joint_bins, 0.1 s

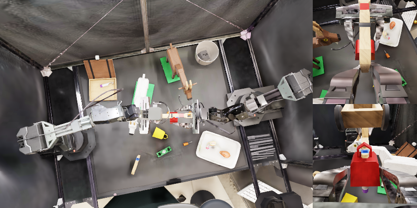R joints 12 -17 52 49 -31 -39, 0 -50 257, 18 96 -20, 98 -19 1, 49. L joints 6 -9 11 -13 47 20, 12 16 310, -12 -66 -74, -98 20 -3, 13. Camera -89 61 1346, 15 -4 -99, -19 -98 1

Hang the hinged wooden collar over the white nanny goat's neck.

128 128 128 128 128 128 147 128 128 128 128 128 128 0
